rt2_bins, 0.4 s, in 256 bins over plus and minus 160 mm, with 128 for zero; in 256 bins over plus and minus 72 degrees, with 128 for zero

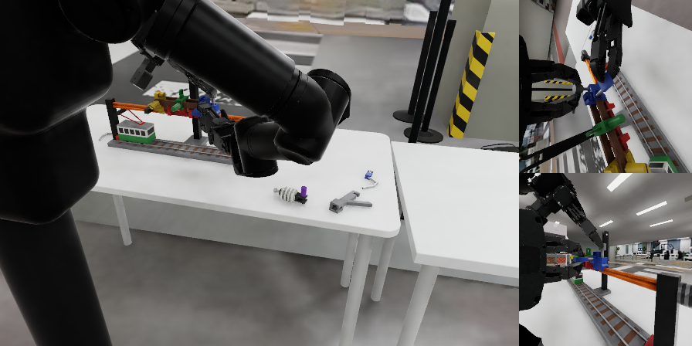R 526 -99 174, 75 66 -4, -2 -4 -100, 12. L 589 -111 218, 48 -43 -76, 66 75 -1, 22. Camera -420 -484 559, 84 19 -50, 22 -98 1

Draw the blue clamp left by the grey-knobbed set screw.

0 134 128 128 128 128 128 255 128 128 128 128 128 128 207
